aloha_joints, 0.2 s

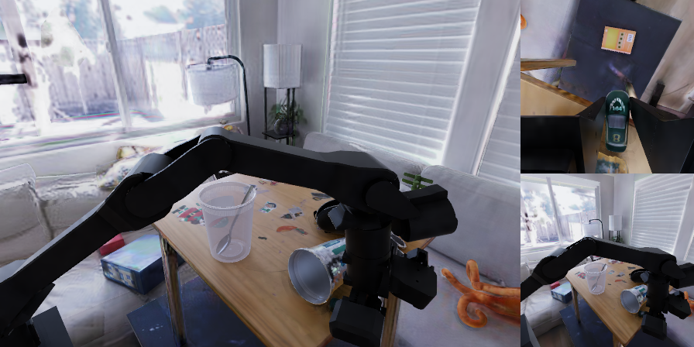R joints -39 145 129 -65 -3 34, 413 -324 15, 15 -6 -99, -95 -29 -13, 24. Camera 60 -449 402, 64 66 -39, 71 -70 -1
[-0.684, 2.528, 2.253, -1.139, -0.051, 0.600, 0.28]

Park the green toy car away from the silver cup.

[-0.694, 2.531, 2.293, -1.152, -0.051, 0.588, 0.20]
